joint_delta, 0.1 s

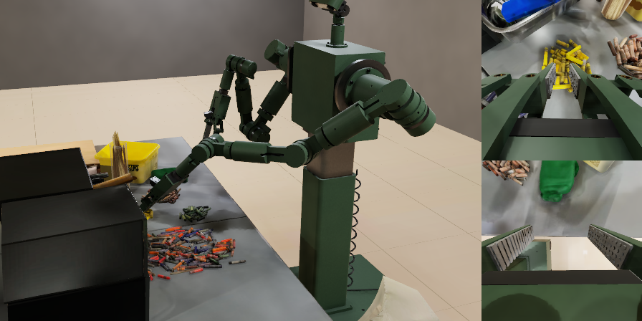R joints 123 -86 72 134 16 -146 -150, 319 -428 126, 31 1 -95, 0 -100 -1, 85. L joints -133 -122 128 -34 -10 40 5, 651 -102 37, 45 -54 -71, -77 -64 0, 23. Camera 946 1677 858, -32 -88 -34, -94 34 0

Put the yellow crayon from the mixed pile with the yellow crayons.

L503500502496509501489514
